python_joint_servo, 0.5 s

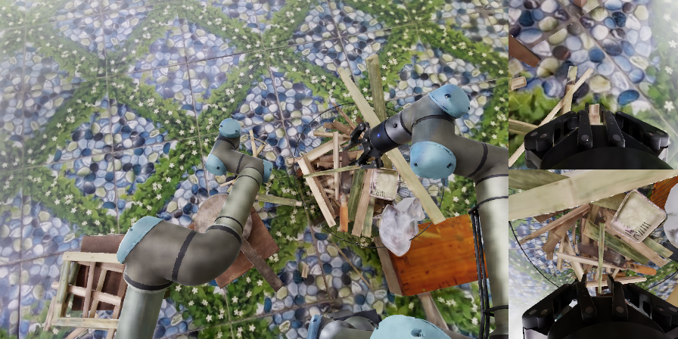R joints 59 -77 94 -96 -71 -122, 558 -355 397, -1 37 -93, -100 -1 0, 47. L joints 59 -24 62 -116 -88 10, 709 31 15, -16 14 -98, 64 77 0, 24. Camera 365 -12 1180, 26 -6 -96, -20 -98 0
right.servo_j([1.035, -1.338, 1.636, -1.673, -1.242, -2.137])
right.gripper.move(0.047)
left.servo_j([1.038, -0.414, 1.075, -2.029, -1.544, 0.178])
left.gripper.move(0.024)

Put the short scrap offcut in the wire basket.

right.servo_j([1.053, -1.333, 1.624, -1.671, -1.239, -2.123])
right.gripper.move(0.046)
left.servo_j([1.031, -0.613, 1.182, -1.997, -1.580, 0.273])
left.gripper.move(0.000)
